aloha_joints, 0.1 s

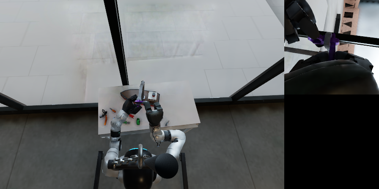R joints -56 -41 57 -45 -61 73 -14, 311 -39 380, 85 50 -18, 11 16 98, 12, tips -28 77 129, -23 90 127, -57 44 58. L joints -37 5 5 -9 -56 43 2, 319 -2 342, -15 -61 78, 98 -22 1, 37, tips 24 56 122, 25 97 127, 50 34 46. Camera 26 -8 1100, 42 -2 -91, -2 -100 1
[-0.653, 0.094, 0.089, -0.150, -0.975, 0.754, 0.042, 0.39, 0.024, 0.056, 0.122, 0.025, 0.097, 0.127, 0.050, 0.034, 0.046, -0.970, -0.722, 0.988, -0.781, -1.063, 1.280, -0.240, 0.13, -0.028, 0.077, 0.129, -0.023, 0.090, 0.127, -0.057, 0.044, 0.058]

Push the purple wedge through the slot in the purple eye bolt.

[-0.654, 0.094, 0.089, -0.150, -0.975, 0.754, 0.042, 0.00, 0.025, 0.055, 0.122, 0.025, 0.098, 0.127, 0.050, 0.034, 0.046, -0.954, -0.714, 0.955, -0.769, -1.004, 1.224, -0.287, 0.00, -0.028, 0.077, 0.129, -0.023, 0.091, 0.128, -0.057, 0.044, 0.058]
